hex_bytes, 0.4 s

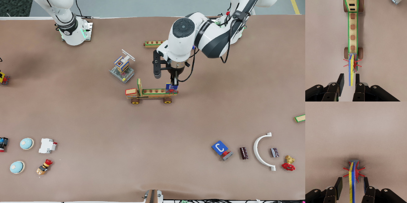R -967 959 537, -1 100 0, -100 -1 5, 43. L 85 801 411, -1 100 0, -1 0 100, 24. Camera 1038, -2 94 35, 100 2 0

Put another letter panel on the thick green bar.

7F97EA80381E7F4800FFF800800800800800800BAB
